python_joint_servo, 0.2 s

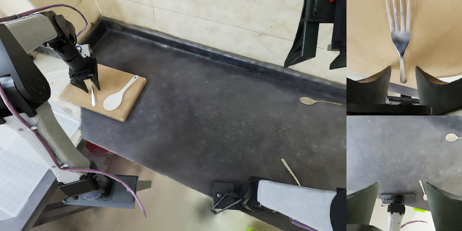R joints -12 85 110 -88 -5 -9, 270 -274 299, 45 0 -89, -2 -100 -1, 87. L joints 18 125 99 -65 0 3, 361 348 30, -1 0 -100, 26 -96 0, 45. Camera 35 -19 548, 39 6 -92, 6 -100 -4
right.servo_j([-0.201, 1.492, 1.924, -1.541, -0.087, -0.153])
right.gripper.move(0.087)
left.servo_j([0.311, 2.186, 1.730, -1.127, 0.002, 0.045])
left.gripper.move(0.045)

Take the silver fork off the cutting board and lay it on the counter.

left.servo_j([0.311, 2.191, 1.718, -1.116, 0.002, 0.044])
